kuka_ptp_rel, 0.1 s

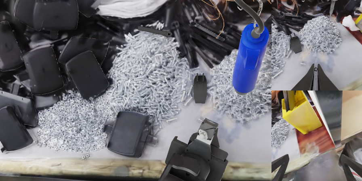R joints -8 -7 -10 -114 -8 -17 70, 441 -238 65, 77 -1 -63, -33 -86 -39, 99. L joints 21 5 -21 87 4 -2 -53, 532 -10 39, 74 -35 -57, -43 -90 0, 6. Camera 306 11 1139, 27 11 -96, 3 -99 -10

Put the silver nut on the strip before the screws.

L: PTP_REL {A1 0.35, A2 -0.30, A3 -1.37, A4 -0.92, A5 0.69, A6 1.88, A7 0.71}
L: GRIP(0.0)
